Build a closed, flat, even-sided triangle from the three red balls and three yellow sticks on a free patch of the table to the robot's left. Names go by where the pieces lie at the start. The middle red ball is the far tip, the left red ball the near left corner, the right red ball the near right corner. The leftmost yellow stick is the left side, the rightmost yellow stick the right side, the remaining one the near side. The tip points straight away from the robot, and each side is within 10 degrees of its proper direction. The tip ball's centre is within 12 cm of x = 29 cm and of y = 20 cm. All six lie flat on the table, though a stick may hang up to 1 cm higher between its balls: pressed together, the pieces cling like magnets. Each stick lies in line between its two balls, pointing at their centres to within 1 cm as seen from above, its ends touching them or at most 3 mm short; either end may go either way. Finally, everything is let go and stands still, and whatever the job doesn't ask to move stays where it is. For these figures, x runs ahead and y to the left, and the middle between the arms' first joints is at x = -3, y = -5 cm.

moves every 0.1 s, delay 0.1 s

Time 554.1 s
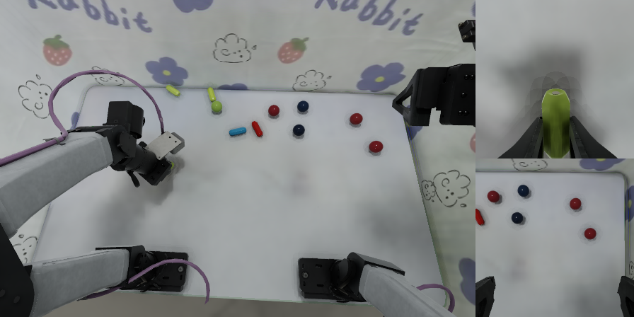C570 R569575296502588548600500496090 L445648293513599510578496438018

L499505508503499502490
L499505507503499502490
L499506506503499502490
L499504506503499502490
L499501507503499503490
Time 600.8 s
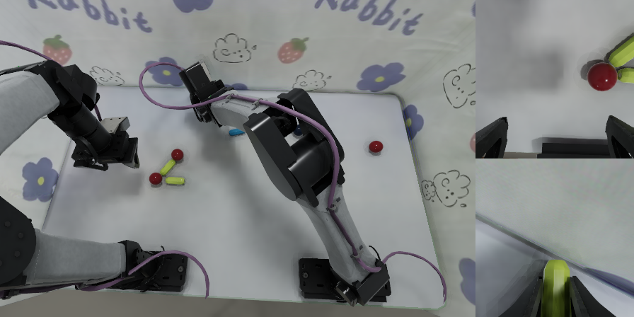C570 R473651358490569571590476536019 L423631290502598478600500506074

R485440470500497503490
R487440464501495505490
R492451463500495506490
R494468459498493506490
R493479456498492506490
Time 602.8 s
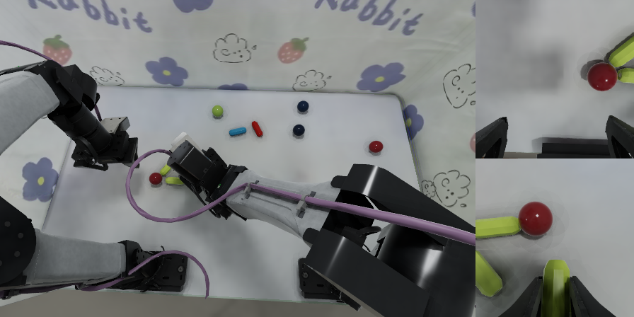C570 R465643296456574551572494570019 L423631290502598478600500506074

R486510501501498507490
R491510500500498505490
R493507500500499504490
R493503501500499505490
R493503500500499504490
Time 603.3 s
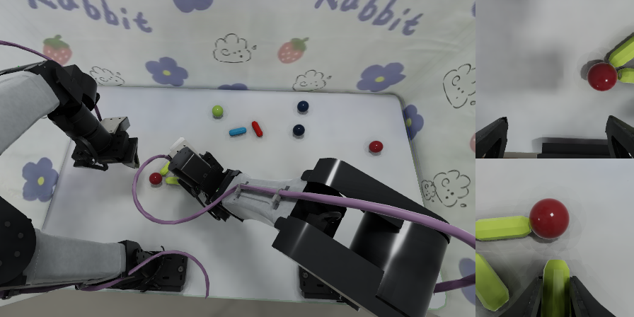C570 R462648296453573550570497571019 L423631290502598478600500506074

R494504500500499503490
R495501500500499503490
R494500500500499503490
R494500501501500504490
R494501501501500503490
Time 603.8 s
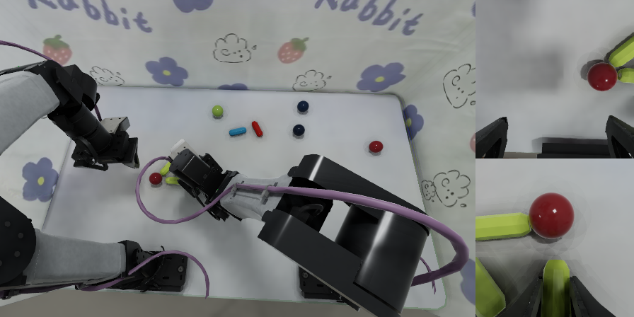C570 R461651296452572550570498571019 L423631290502598478600500506074

R496501500
R498501499
hold
R500501498
R500501498
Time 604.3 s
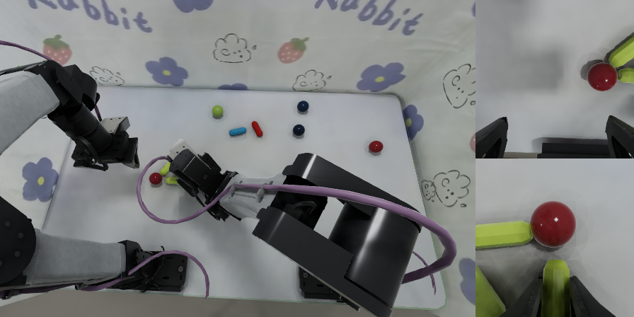C570 R460651297450570551570498571019 L423631290502598478600500506074

R500501498
R500501498
R500501498
R500501498
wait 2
R501501499499500500514
R501501499499499500509
R500500499499499500506
hold
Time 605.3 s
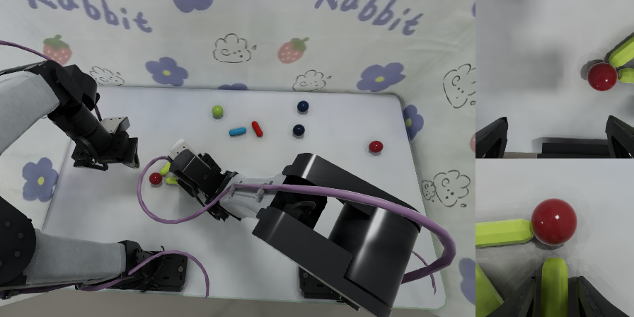C570 R460651297450571550570499571028 L423631290502598478600500506074

hold
R499498501
R499498501
R498483502501500501500
R496469504502500502500
R500455504502500502505 L506500505
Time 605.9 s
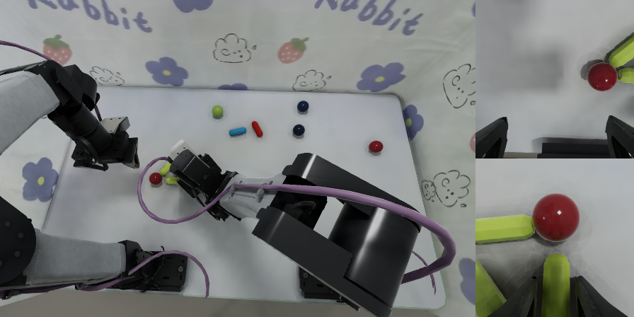C570 R460652296451572549570499572028 L423631290502598478600500506074

R503440507503500504505 L513501511
R504445507503500504500 L514501512
R519460505502501501512 L520501519
R532476501500500498512 L524502523
R540484499499500497506 L526503525
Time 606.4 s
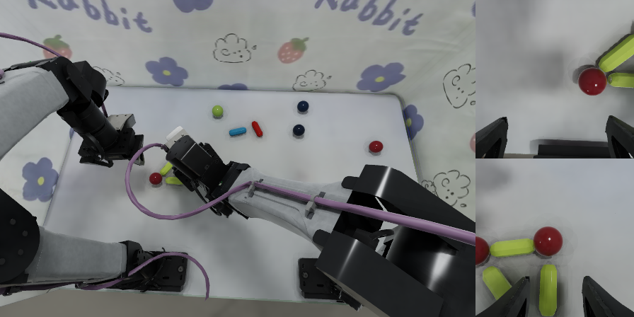C570 R463637298449570551571501570040 L427631293500598479600501504074

R544489499499500497513 L530503526499497499500
R543490500500499498513 L532503527499496499500
R542493500501499499507 L534503528499496498500
R543493501501498499505 L534505525498496498500
R542493501502498500505 L533507523498496498500
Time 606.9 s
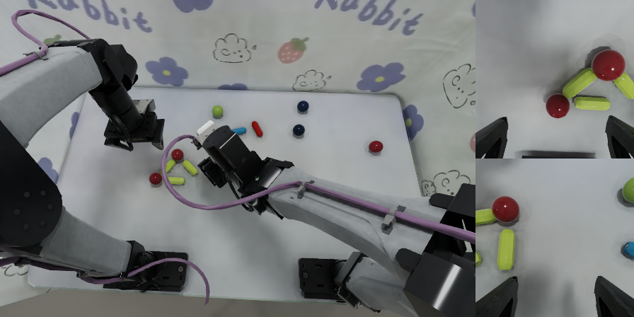C570 R481635299454573551574500567057 L438631304500598480600501504074

R540492501502497500500 L532508521498497499500
R539493500502497500500 L528511515498497499500
R539493500502497500500 L523513510498497499500
R538494500501496500500 L518515506498497499500
R539495499501496500500 L513515505499497499500
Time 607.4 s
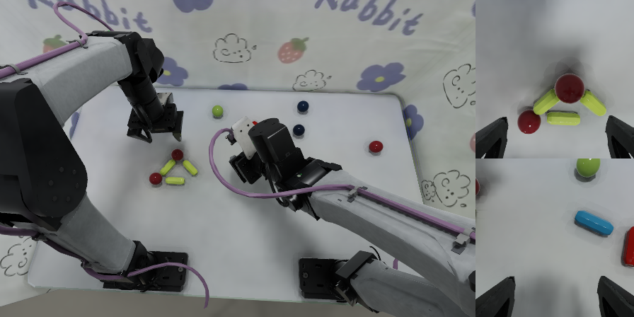C570 R500634301456573552576500565060 L448634309501598479600500505074

R539495498501496499500 L510516503
R538497496501495499500 L508516500
R537497496501495499500 L507517497
R538498496501495499500 L507515497
R536498496501495499500 L507514498
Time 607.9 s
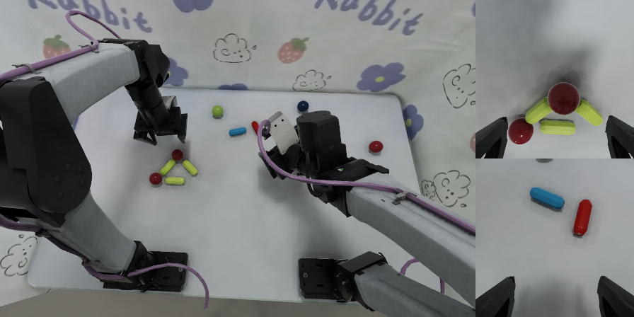C570 R518633303458574553578500563060 L449638309501598479600500507074

R536497496500494499500 L506511499
R536497495500494500500 L506509499
R535497495500494500500 L506507500
R534494498502493500500 L506507499
R533492500502493500500 L506506499
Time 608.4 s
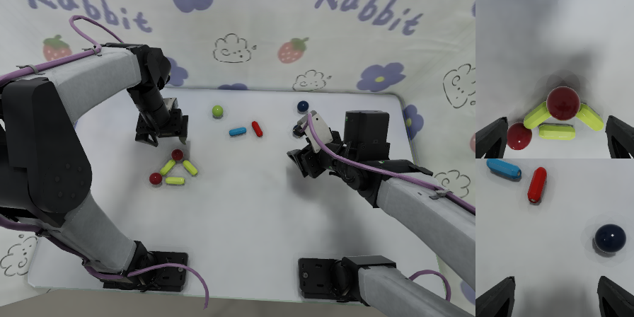C570 R537635303461576552580501560060 L449640309501598480600500507074

R532491502503493500500 L506506498
R533494501501493500500 L505506498
R533496499501493500500 L503505499
R532496499500493500500 L501503500
R532496499501493500500
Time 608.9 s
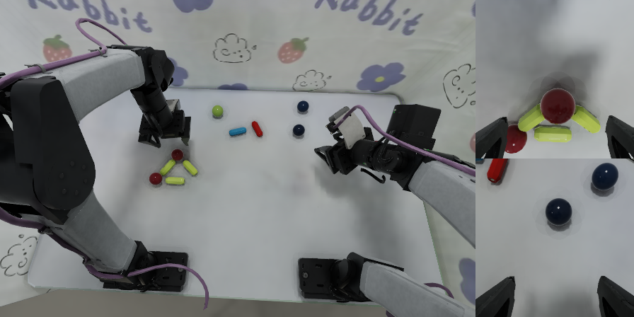C570 R554634305462576553581499559060 L451641309502598478600499507074

R533495500500493501500
R532496499500494501500
R532495499500494501500
R532496498500495502500
R531496499500495502500
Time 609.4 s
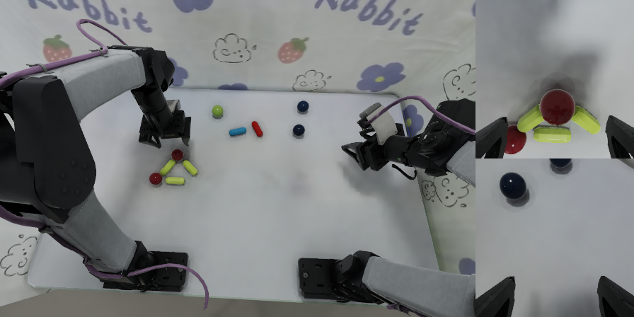C570 R572634307464577552581498559060 L451641309502598478600499507074

R532497499500495502500
R531498499500495502500
R529498499500496503500
R524501498500496503500
R516503497500496503500
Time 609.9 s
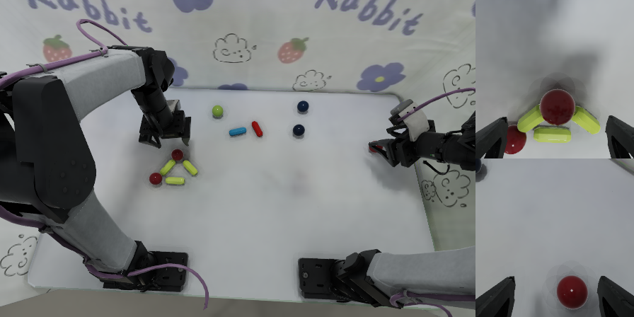C570 R590634309465578552581497559060 L451641309502598478600499507074

R510505497500496503500
R504503497500497504500
R500503498500497504500
R497504499501497504500
R496505499501498503500
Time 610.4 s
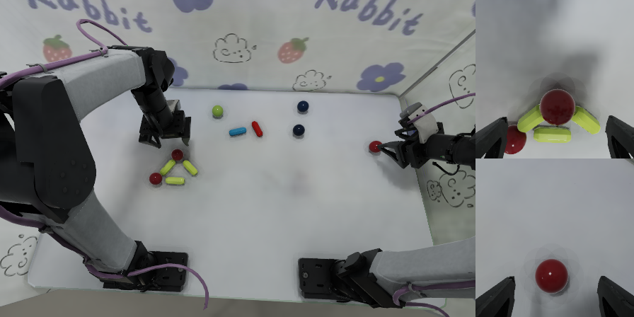C570 R596638309465578551580497560060 L451641309502598478600499507074

R496506499501498503500
R496503499501499503500
R495505499501499503500
R495507498501499503500
R494508497501499504500
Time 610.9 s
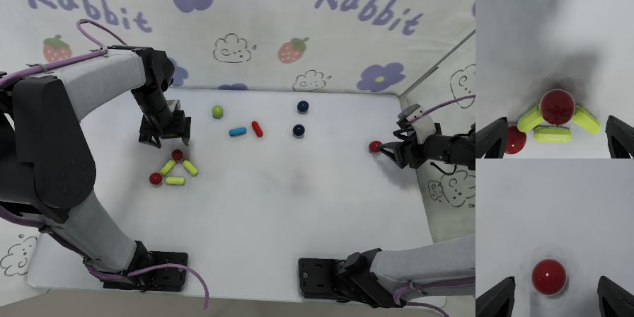C570 R596639309465578551580497560060 L451641309502598478600499507074

R493506496500499504500
R493503497500499504500
R493501497501498504500
R493501497500498504500
R493501497500499504500
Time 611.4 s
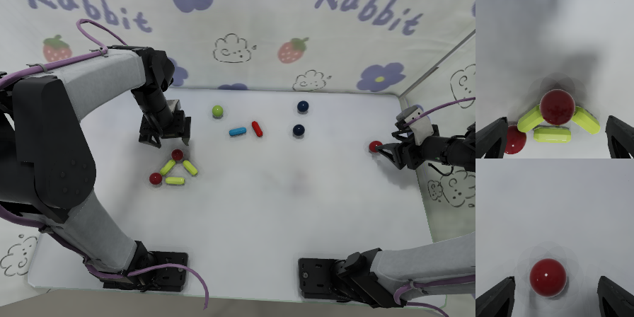C570 R597641309464578551580497560060 L451641309502598478600499507074

R494500497500499503500
R495500497
R496500497
R497500497
R498500498
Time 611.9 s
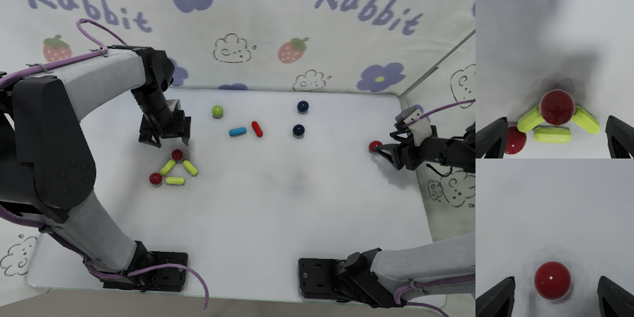C570 R595641309462577551579498561060 L451641309502598478600499507074

hold
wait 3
R501506500 L500506496
R501512500 L501512493
R501515501 L501515492
R503516503 L501515491
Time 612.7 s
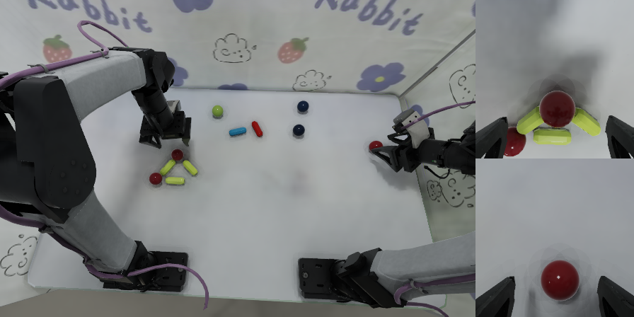C570 R594643308461577550579500561060 L451643308502597478600499507074

R504513504 L501513494
R504511505 L501513495
R504510504 L501512495
R504510504 L501511495
R504511504 L501511494
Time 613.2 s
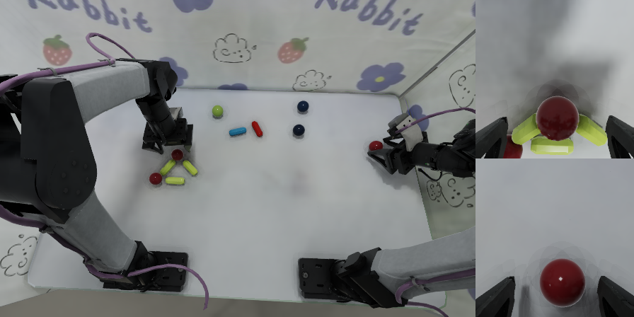C570 R594647308461577550579501561060 L451647306502597478600499506074

R503510504 L501510495
R503507503 L501507496
R503504503 L501505497
R503503503 L501504497
R503503503 L500504496
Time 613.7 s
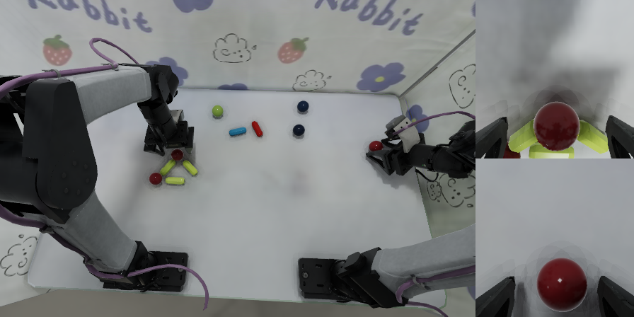C570 R594649308461577550579500561060 L451648305502598478600499506074

R503503503 L500504496
R502502502 L500503497
R501501502
R501500501
hold
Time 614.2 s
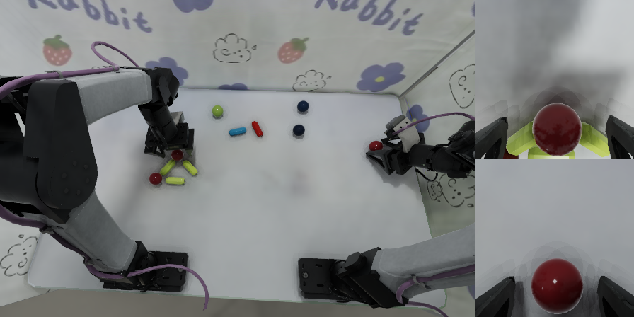C570 R595650309462577551579499561060 L451650305502598478600500507074

hold
hold
R500500500500500500462 L500499499500500500460
R500500500500500500462 L500499499500500500460
R500500500500500500480 L500499500500500500468
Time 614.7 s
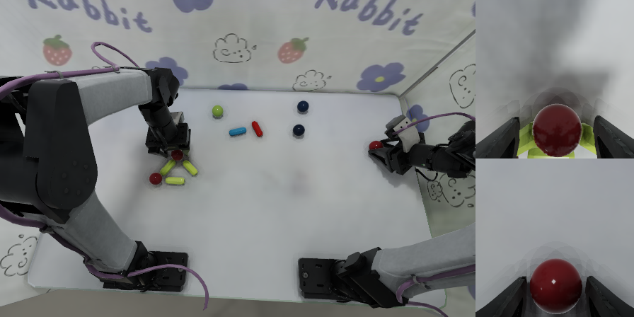C570 R595650309462577551579499561039 L451650304502598478600500507045

R500500500500500500489 L500499500500500500487
R500500500500500500489 L501499500500500500488
R500500500500500500489 L500499500500500500489
L500499500500500500489
R502486502
R503473503501500499490
R496460502
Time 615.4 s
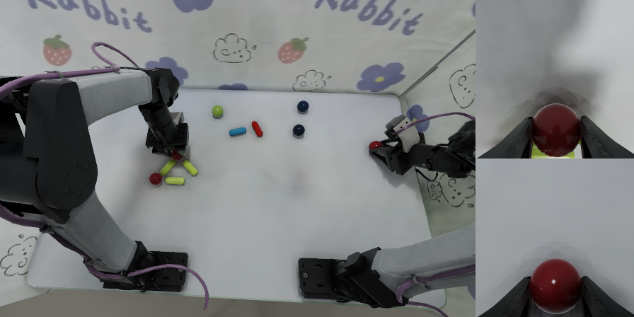C570 R595650308461577551579500561035 L451650304502598478600500507035

R490449501502499499490
R487450499
R475462496501498500490
R464474491500498502490
R456482487499497503490
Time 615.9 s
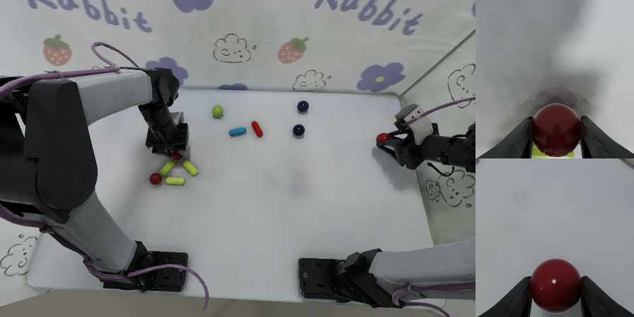C570 R591637308462577552578496563035 L451650304502598478600500507035

R453487486499498504490
R455489488501498503490
R456490490502498502490
R458490493504498501490
R459489496505499501490
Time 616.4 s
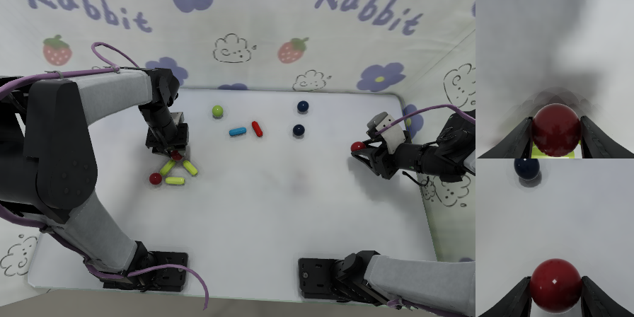C570 R572635301455576547574502567035 L451650304502597478600500507035

R460490497505499501490
R460491497505499501490
R460491498505500501490
R461491498505500501490
R462492498505501500490
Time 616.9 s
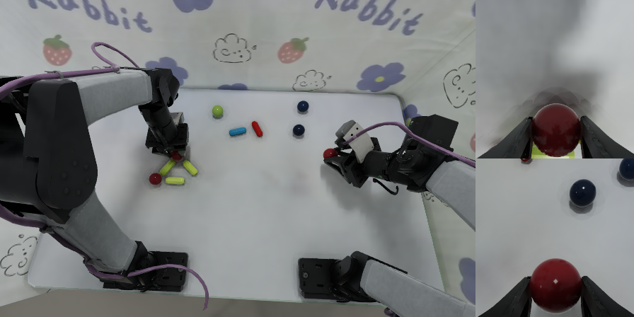C570 R553635297450574545569502572035 L451650304502597478600500507035

R464492499505501500490
R464493499505502500490
R464492500505502500490
R464492501505503501490
R464491502506503501490
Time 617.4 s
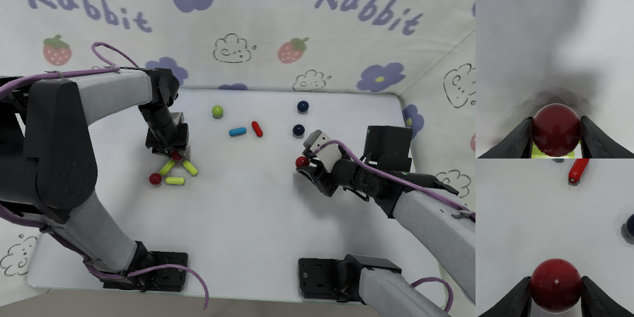C570 R535635291446573542564503577035 L451650304502597478600500507035

R464491503506504501490
R463490504507504501490
R463489505507504502490
R463488506507505503490
R463487507508505503490
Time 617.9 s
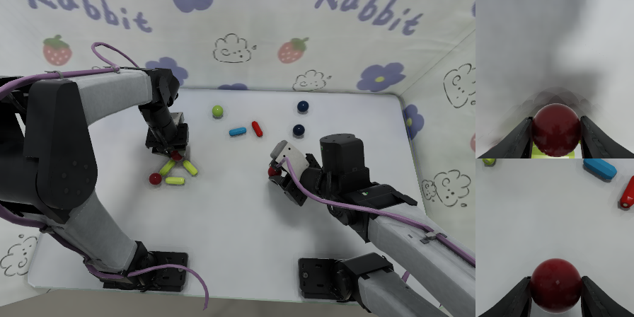C570 R517636286443573538559503581035 L451650304502597478600500507035

R462487507508505504490
R461488507507505504490
R460488507507505504490
R458486508508505505490
R455482511509504506490
